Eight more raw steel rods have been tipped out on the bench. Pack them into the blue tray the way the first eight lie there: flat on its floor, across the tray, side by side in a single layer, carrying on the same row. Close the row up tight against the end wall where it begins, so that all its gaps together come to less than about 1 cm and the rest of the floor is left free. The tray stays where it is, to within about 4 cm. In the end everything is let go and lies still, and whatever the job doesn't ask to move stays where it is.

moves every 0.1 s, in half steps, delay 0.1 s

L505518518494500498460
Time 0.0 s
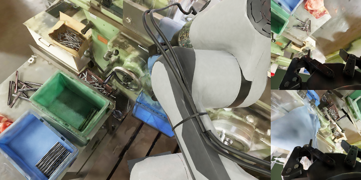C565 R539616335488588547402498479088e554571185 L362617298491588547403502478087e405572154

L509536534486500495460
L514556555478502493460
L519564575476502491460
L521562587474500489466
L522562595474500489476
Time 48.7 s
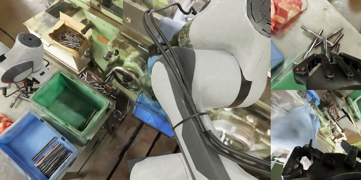C565 R539616335488588547402498479088e554571185 L395707338463592490473500596011e402561263

L511328476510474496490
L520320461510472494490
L522368457506478494490
L529384433506478492490
L536394411506476492490
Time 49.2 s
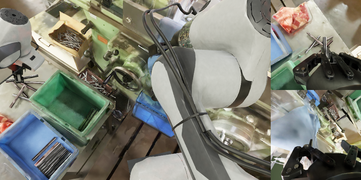C565 R539616335488588547402498479088e554571185 L395681338463592491461493592011e400552247

L542414398506476492490
L544426390506478490490
L544440388506478490490
L534458409504484490490
L532472409504484490490
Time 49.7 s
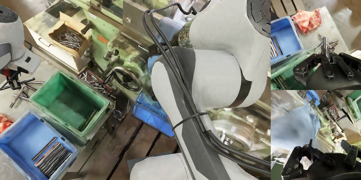C565 R539616335488588547402498479088e554571185 L401669323466593490450491586011e398546230

L536482407502484490490
L540486398502480490490
L535486415502484492490
L535490413504484490490
L538496411504484488490
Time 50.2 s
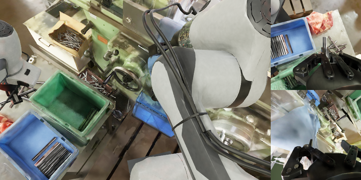C565 R539616335488588547402498479088e554571185 L405668309469594488442491581011e395545218

L540502401504482488490
L535500421504486490490
L535504421504486488490
L537510421505484486490
L541518414507482486490
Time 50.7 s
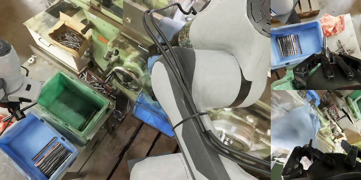C565 R539616335488588547402498479088e554571185 L410670294473595485435493576011e393545208

L537514431506484488490
L537522435509484486490
L536526439509484486490
L536530443509484484490
L534528447507486486490
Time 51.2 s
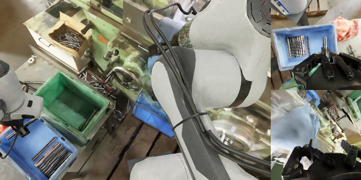C565 R539616335488588547402498479088e554571185 L415676280479596482427496569011e391546200

L527518463506490488490
L525516475508490490490
L523516485508490490490
L522516489508492490490
L522516491506492490490
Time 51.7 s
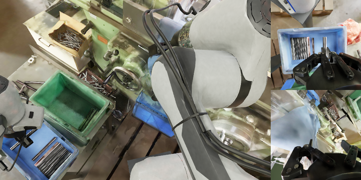C565 R539616335488588547402498479088e554571185 L417681274482597482424498565011e390546197

L522514493506492490490
L522512495506492490490
L522512497506494490490
L522512497506494492490
L520508499504494492490
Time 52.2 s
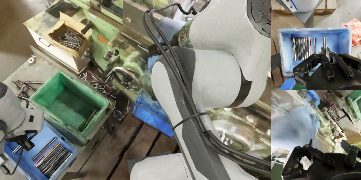C565 R539616335488588547402498479088e554571185 L417683272484597482423499563011e390546197

L520504503504496492490
L520500505504496494490
L520500507504496494490
L520498507504496494490
L518498507504496494490
L514498507504498494490
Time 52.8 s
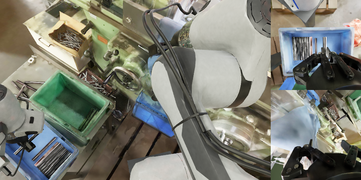C565 R539616335488588547402498479088e554571185 L419684271486597483422499562011e390546197

L508500504
L504500502
hold
hold
hold
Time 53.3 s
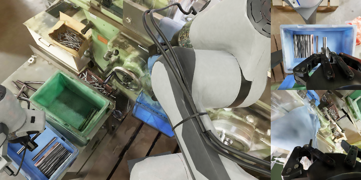C565 R539616335488588547402498479088e554571185 L420684272487598484421500561011e390546197

L496498500
L496498502
L498498502
L498498502
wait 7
L494522496
L488546492
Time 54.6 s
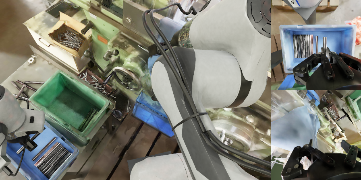C565 R539616335488588547402498479088e554571185 L420684272488598484421500562011e390546198

L486574491
L488594492
L492600494
L496600496494500504490
L500592500494500504490
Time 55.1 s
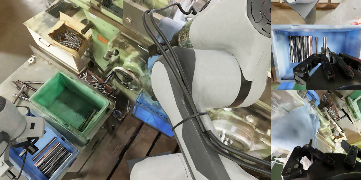C565 R539616335488588547402498479088e554571185 L418697270489598486421500561011e394545207

L500580502494502504490
L502568504496500504490
L502558506496500506490
L506550508
L508542508
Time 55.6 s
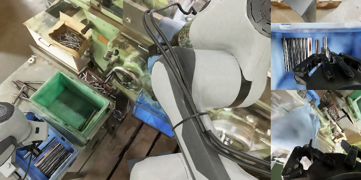C565 R539616335488588547402498479088e554571185 L417707269489598485422501562011e399545222

L510532506
L512524504
L514516501
L516512499
L518510497
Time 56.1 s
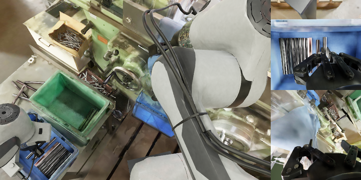C565 R539616335488588547402498479088e554571185 L418710269488598484422501562011e401546229

L522510495
L518510495500498502514
L516510497500498502506
L514510497500498502506
L512510496
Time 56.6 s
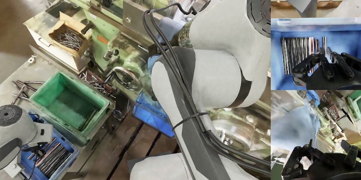C565 R539616335488588547402498479088e554571185 L419710269488598485422500563018e402546228

L512510494
L510510494
L510510496
L506508498
L504506502
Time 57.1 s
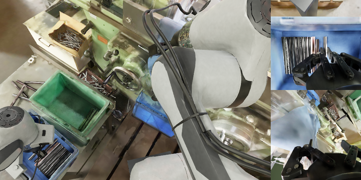C565 R539616335488588547402498479088e554571185 L420711268488598485421500562016e402546229

L502504502
hold
hold
hold
hold
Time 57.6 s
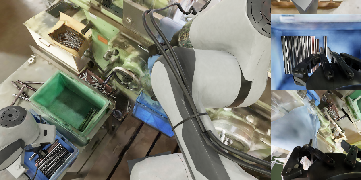C565 R539616335488588547402498479088e554571185 L421711268487598485421499562016e402546229

hold
L498472500498498500500
L496442504
L487398518496492498500
L481358533494488494500
L466340559496486490513
L455338574496486488513
L451368576496488488510
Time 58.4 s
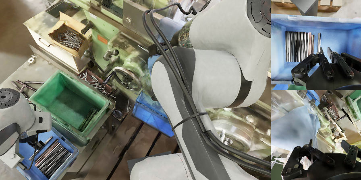C565 R539616335488588547402498479088e554571185 L418694277488597481417500555029e397545216

L449398572494488488500
L451424568494490490500
L462448549492494492500
L462460553492496494500
L460466558492496496500
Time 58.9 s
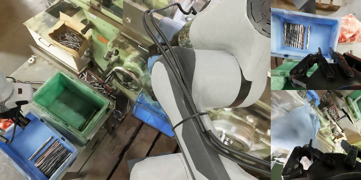C565 R539616335488588547402498479088e554571185 L411681290494598481412504548030e393545210

L453468570492496498500
L456472558492498498500
L453476564492498498500
L451480568492498498500
L447480576494496498500
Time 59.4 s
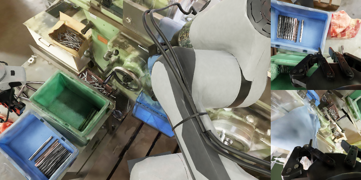C565 R539616335488588547402498479088e554571185 L405678303495598480410504543030e394545219

L456482562494498498500
L453486564494498500500
L453490568494498500500
L449492576496496500500
L454492560
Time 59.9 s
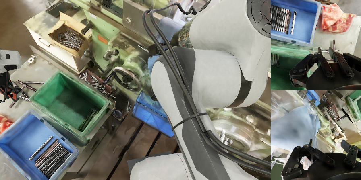C565 R539616335488588547402498479088e554571185 L398678317495598481408503538030e395546230

L454500562496496502500
L454506560496496502500
L456508560
L458508556498496502500
L466504543
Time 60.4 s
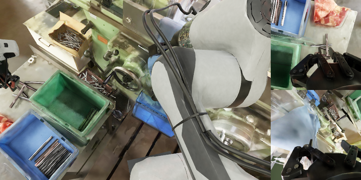C565 R539616335488588547402498479087e554571185 L392681328494598480406501534030e395549241

L473506531
L479506523500498500500
L479508517
L481506515
L481504515502496500500
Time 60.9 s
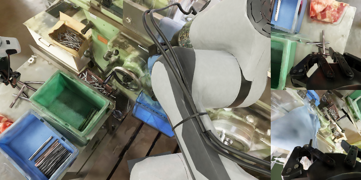C565 R539616335488588547402498479087e554571185 L390685332493598479406500533030e395552248

L481502515
L481502515
L481502513
L484496511
L484492507
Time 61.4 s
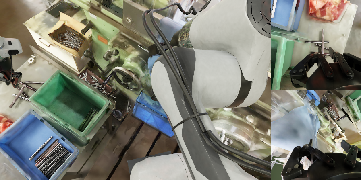C565 R539616335488588547402498479087e554571185 L389689334493598479405500532030e395553251

L486486505
L486484505
L486482503
L486482503
L488484502
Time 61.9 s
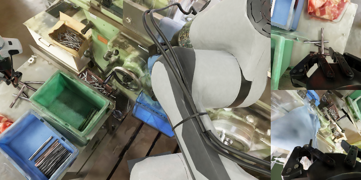C565 R539616335488588547402498479087e554571185 L388689335493598479405500531030e395554252

L492486500
L498488496
L500490494
L502492492
L502496490
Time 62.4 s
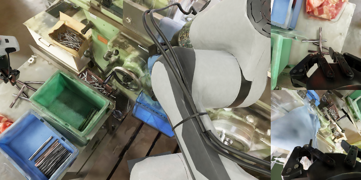C565 R539616335488588547402498479087e554571185 L387687336493598481405499531030e395553251

L502500488
L502502488
L502502490
L502500492
L502498496
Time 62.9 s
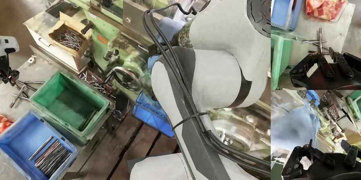C565 R539616335488588547402498479087e554571185 L387687335493598480405500532030e395553251

hold
hold
hold
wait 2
L500530494
L496560488
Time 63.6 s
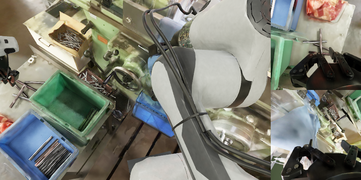C565 R539616335488588547402498479087e554571185 L387687334493598480405500532030e394553251

L496560492
L496576498504498500500
L494580504
L492580504
L492574506
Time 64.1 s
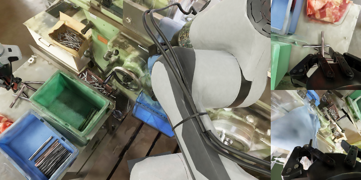C565 R539616335488588547402498479087e554571185 L386697330493597479405500532030e395555254

L494556510
L496548512
L498542512
L498540512
L498540512
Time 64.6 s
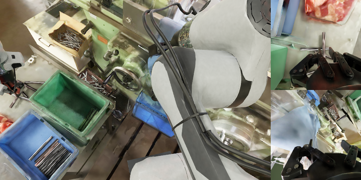C565 R539616335488588547402498479087e554571185 L386703329493597478405500532030e395557257

L496540512
L496538512
L498538512
L498534512
L499530514
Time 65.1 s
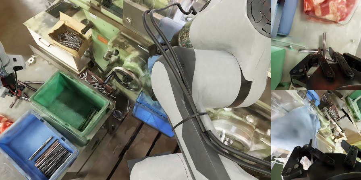C565 R539616335488588547402498479087e554571185 L385707328493597478405500532030e395558259

L499524514
L499520514
L499518514
L499518514
L500516512
